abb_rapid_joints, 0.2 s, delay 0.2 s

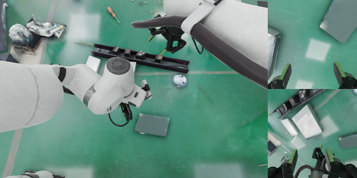R joints 15 8 4 -108 26 122 38, 570 -61 316, 1 41 -91, -51 -78 -36, 65. L joints -45 9 7 -140 -3 148 28, 377 43 91, -2 0 -100, -88 -47 2, 91. Camera 120 -39 851, 43 6 -90, 15 -99 0
T_ROB_R: MoveAbsJ [14.9,7.8,4.2,-107.9,26.4,121.8,38.4], vmax, fine, tool0;
T_ROB_R: g_MoveTo 64.6;
T_ROB_L: MoveAbsJ [-44.8,8.5,6.7,-140.3,-3.2,147.9,28.3], vmax, fine, tool0;
T_ROB_L: g_MoveTo 90.8;

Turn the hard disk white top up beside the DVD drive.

T_ROB_R: g_MoveTo 65.5;
T_ROB_L: MoveAbsJ [-47.9,10.5,3.4,-141.2,-1.0,151.5,30.5], vmax, fine, tool0;
T_ROB_L: g_MoveTo 90.5;
